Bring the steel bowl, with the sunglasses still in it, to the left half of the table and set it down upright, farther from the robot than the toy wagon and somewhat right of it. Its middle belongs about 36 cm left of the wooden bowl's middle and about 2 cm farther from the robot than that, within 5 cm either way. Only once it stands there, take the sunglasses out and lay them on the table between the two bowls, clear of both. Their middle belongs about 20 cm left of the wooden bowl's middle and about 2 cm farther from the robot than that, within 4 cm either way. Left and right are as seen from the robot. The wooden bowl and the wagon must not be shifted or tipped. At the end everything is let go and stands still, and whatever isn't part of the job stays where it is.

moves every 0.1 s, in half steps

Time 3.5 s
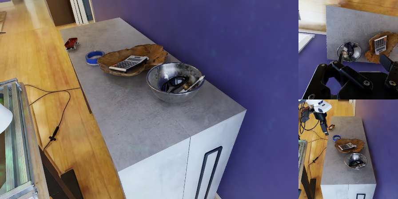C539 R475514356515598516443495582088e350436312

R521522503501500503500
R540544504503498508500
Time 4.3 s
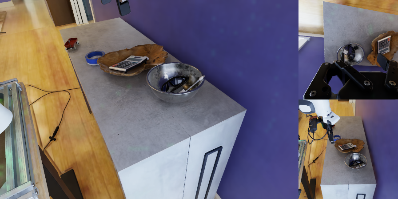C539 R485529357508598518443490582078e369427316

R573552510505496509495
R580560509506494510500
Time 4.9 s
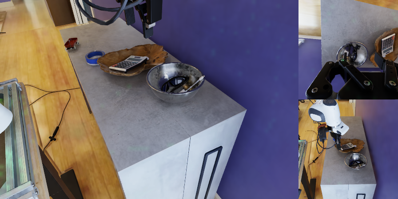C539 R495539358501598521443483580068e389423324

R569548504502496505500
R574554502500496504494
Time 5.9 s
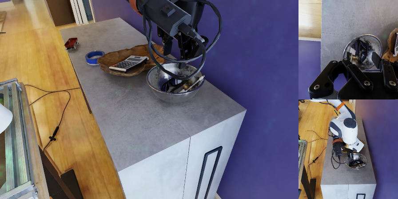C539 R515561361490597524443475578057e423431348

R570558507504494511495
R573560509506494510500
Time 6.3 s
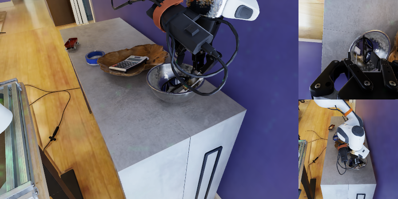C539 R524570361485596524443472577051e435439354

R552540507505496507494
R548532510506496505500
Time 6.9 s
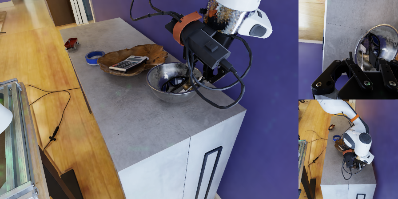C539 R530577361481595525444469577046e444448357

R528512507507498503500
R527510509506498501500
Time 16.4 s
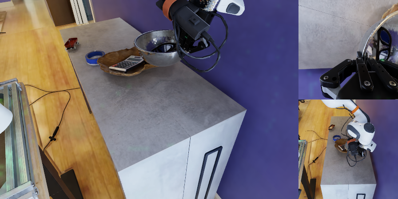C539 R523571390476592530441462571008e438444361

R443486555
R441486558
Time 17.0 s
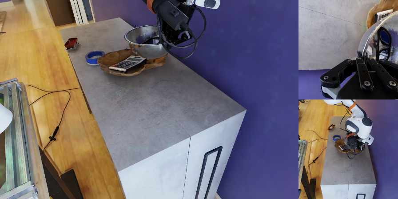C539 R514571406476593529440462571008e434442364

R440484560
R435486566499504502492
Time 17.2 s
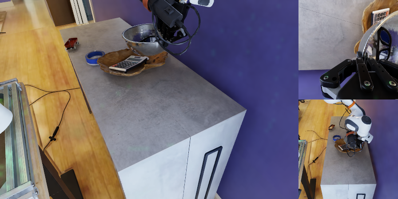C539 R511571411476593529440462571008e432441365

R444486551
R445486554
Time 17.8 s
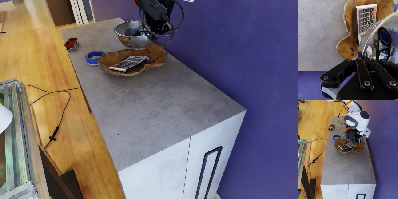C539 R502571426475593528439463570008e429441368

R443486559
R438486568
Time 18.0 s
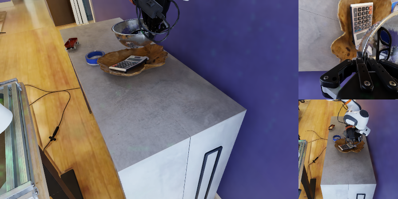C539 R499571431475593528438463569008e428441370

R448486553
R447486555500506500492
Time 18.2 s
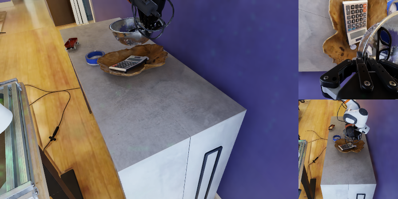C539 R496571436475593527438463569008e427441371

R445486558
R441486567502504501492
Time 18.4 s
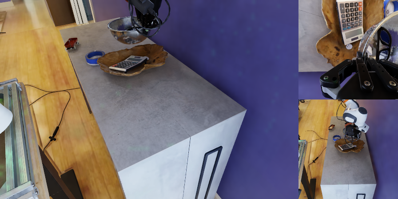C539 R493571439475593527438463569008e426441372

R451488552
R451488556
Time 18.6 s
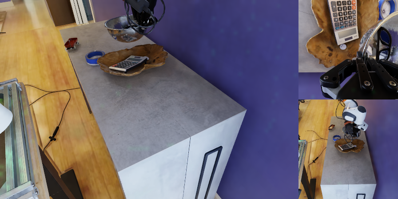C539 R489571445475593527437463568008e424441373

R453488562502506501492
R449488573502506501492
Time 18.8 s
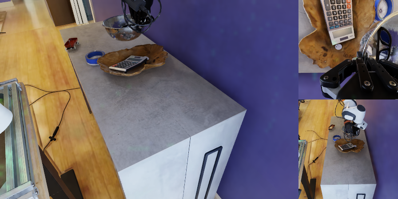C539 R486570449475593527437463568008e423441374

R458488560499506502492
R458492564499506502492
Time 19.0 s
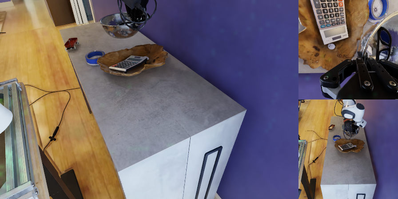C539 R482569455475593528437463568008e422441375

R458496569
R456500577
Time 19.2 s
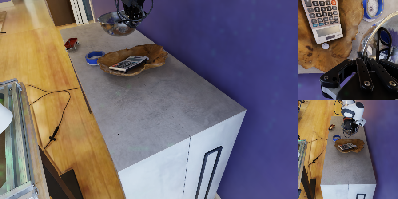C539 R480569458475593528437462568008e422441376

R466502561
R464504565498504499492
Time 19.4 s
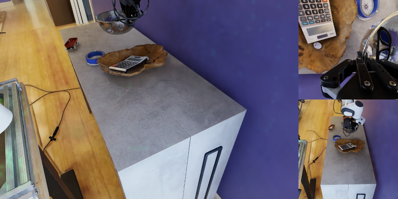C539 R476569463474593528437462568008e421442378

R464504569
R460502578
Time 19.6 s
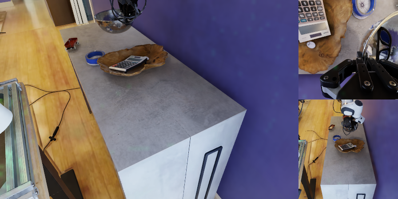C539 R473569469474593528437462568008e420443380

R468502562
R467506564497502501492
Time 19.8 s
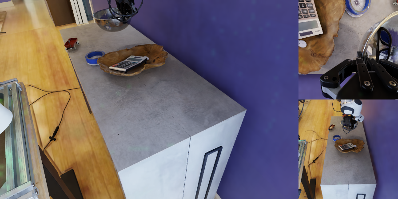C539 R470569474475593528437462568008e419444382

R465508568
R460508578
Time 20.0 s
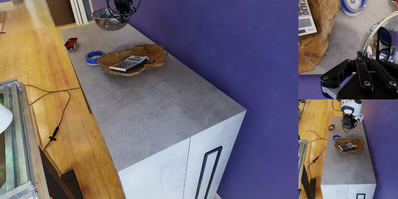C539 R467569479474593528436462567008e419445384

R468508562
R467518564
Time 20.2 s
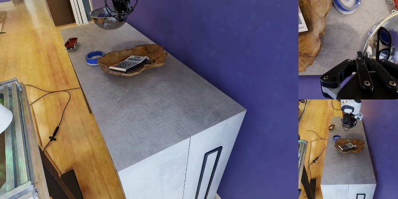C539 R464569484474592528436462567008e419447386

R466530566498502499492
R463538573
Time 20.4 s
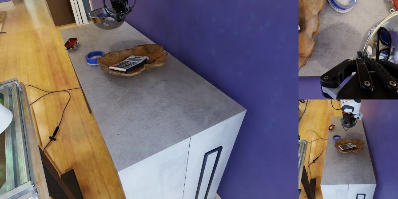C539 R461571488474592527436462566008e418449389

R463554573
R466568570
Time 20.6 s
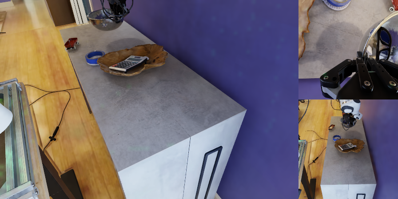C539 R458575493474593527435462566008e418452392

R474566559
R481574549
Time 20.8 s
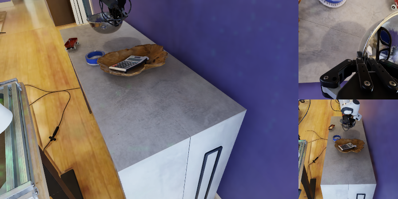C539 R456580497474593527435462566008e418456395

R485580544
R490568535
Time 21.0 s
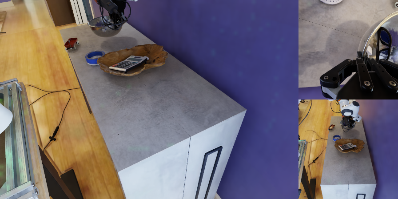C539 R454586499474593527435463566008e419460398

R493558528
R495548524
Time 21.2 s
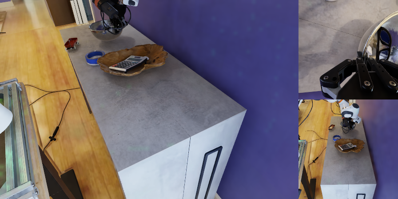C539 R454591501474593526435463566008e420464400

R496538518
R497534516
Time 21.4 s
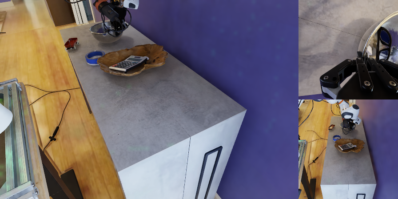C539 R454594501474593526435463566008e420466401

R497522512
R497512512
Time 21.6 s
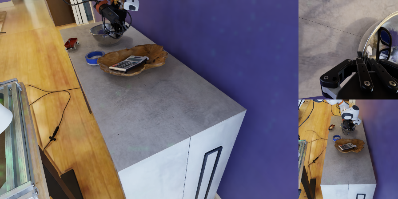C539 R454595502475593526435463566009e420467402

R496504509
R495504506
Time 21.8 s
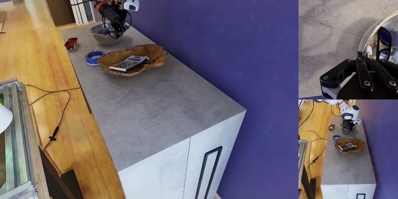C539 R454595502475593526435463566008e421467402

R495504506501504503530
R495504506501504503530
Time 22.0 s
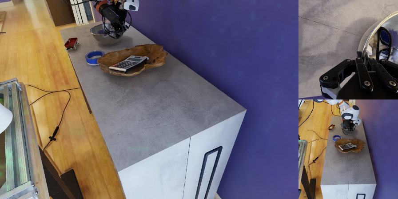C539 R454595502475593526435463566010e421467402

R496504505499504502528
R497504501499504502519
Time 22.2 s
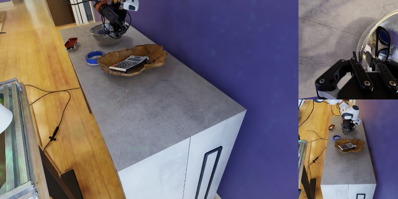C539 R454595503474593527436463567034e421468402

R500504500499504502509
hold
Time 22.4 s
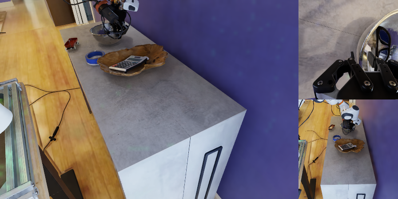C539 R454596503474593527436463568039e421468402

hold
hold
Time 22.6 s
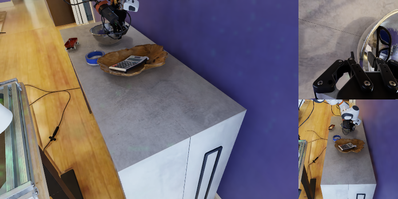C539 R454596503474593527437463568039e421468402

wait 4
R503478493495500496500
R509456486491500491500
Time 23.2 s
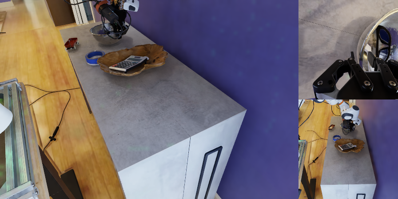C539 R454595503475593527437463568039e421468402

R510428483484498483500
R509406477476498480500
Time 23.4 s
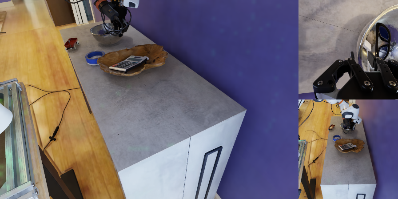C539 R456592503478594525436467569039e419466402

R481406493475496474512
R459416511474494472512
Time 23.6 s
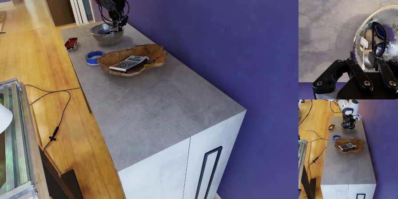C539 R456586504482596521435472570042e416464402

R457444511478494476509
R450470520483494476509
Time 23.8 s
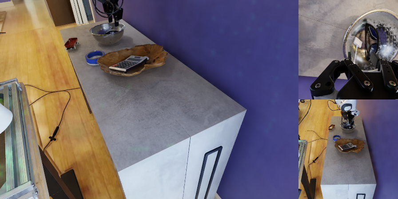C539 R450580508489598516432481570052e410462403

R454486522486496478509
R457494526486496478506
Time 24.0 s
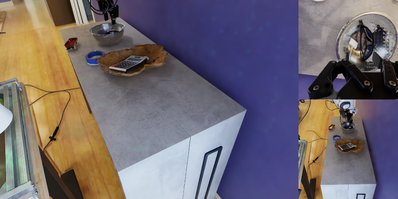C539 R445579510493599514430485570060e406462404

R473496520488496483500
R480500519490496484509
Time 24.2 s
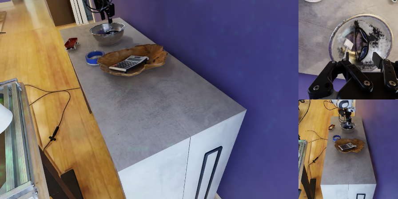C539 R441579513497599513429488570061e403463405

R488500516489496486509
R490500515489496486506
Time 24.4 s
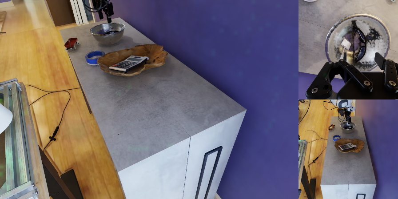C539 R439579515499599512429491569069e402464406

R489498513491496487500
R492498512491496487500
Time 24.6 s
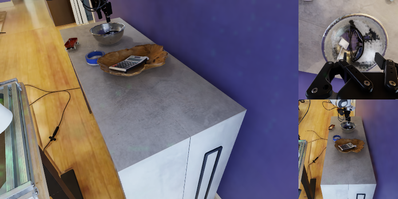C539 R438579517500599512428492569069e400465407

R495498506493498488500
R497498505492498489500
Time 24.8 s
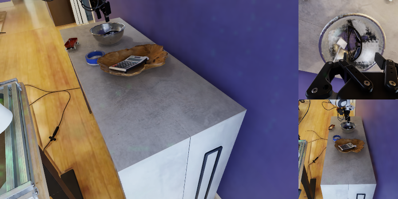C539 R436579518502599511428493569069e399466407

R498498504492498489500
R498496504492498489500
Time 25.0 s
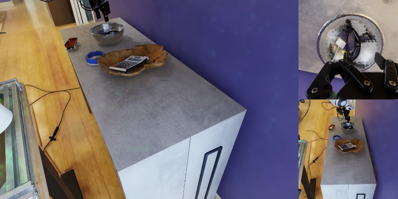C539 R435579519503599511428494569069e399466408

R500496500492498489500
R504496497492498489500
